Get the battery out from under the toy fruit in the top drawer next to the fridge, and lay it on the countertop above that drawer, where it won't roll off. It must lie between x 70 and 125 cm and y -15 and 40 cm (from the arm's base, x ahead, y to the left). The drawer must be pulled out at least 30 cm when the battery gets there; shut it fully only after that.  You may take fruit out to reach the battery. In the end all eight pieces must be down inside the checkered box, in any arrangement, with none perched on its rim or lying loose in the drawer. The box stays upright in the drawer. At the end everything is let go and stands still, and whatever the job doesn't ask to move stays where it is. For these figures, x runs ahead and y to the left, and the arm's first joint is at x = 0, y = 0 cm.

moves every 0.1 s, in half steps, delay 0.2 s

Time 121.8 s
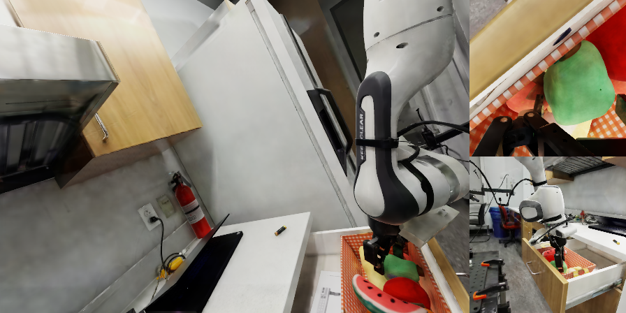C504 R556618371480597515408487464082e609463317

R491338427500442488500
R495342413500424484500
R500360416501422482500
R502374427501424482500
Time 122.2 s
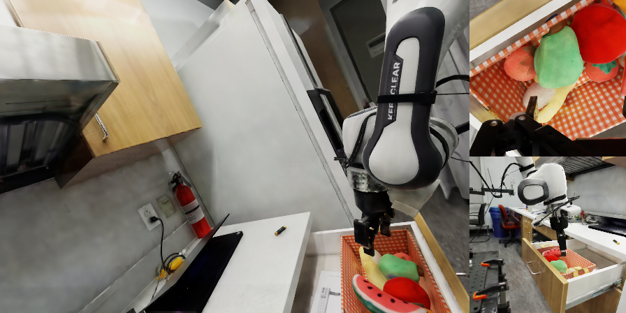C504 R553598365482598512420492441084e621455304

R504404447502440485500
R505430465502454489500
R506456483501470494500
R504476493500482496500
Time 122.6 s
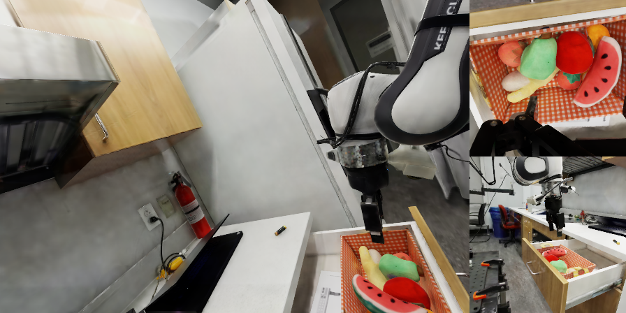C504 R552583356486599508442499419084e635450295

R505486499499490497500
R504490500499492497500
R502490501499494497500
R502488501499494497500
